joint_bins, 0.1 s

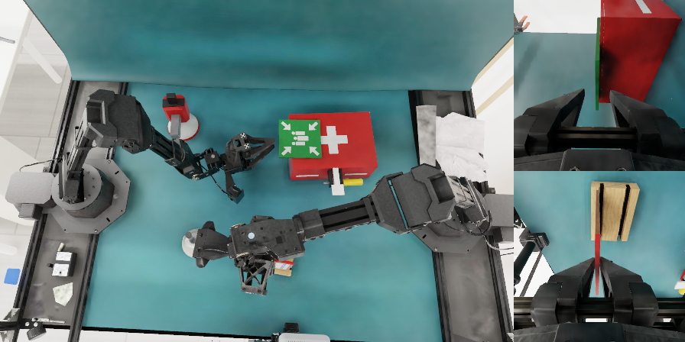R joints 16 38 -37 6 102 23, -157 -10 157, -3 -24 -97, 100 -10 0, 5. L joints 14 32 43 -8 -75 92, 148 -4 90, 38 -93 0, 0 0 -100, 28. Camera -254 9 988, 34 2 -94, 5 -100 0

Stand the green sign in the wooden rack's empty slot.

128 128 128 128 128 128 0 128 128 128 128 128 128 113
